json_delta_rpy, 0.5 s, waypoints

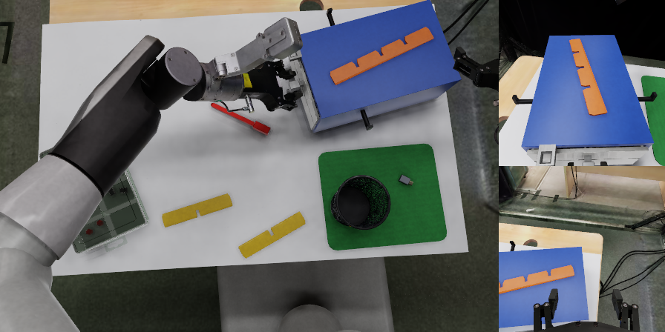R 467 -229 198, 82 11 -55, 13 -99 0, 69. L 476 56 75, 17 -75 -64, -98 -22 0, 34. Camera 204 146 816, 17 -1 -98, -6 -100 0

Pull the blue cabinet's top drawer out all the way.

{"left": {"position": {"x": -0.9, "y": -0.3, "z": -1.5}, "rotation": {"roll": 0.0, "pitch": -0.4, "yaw": -0.1}, "grip": 0.00}}
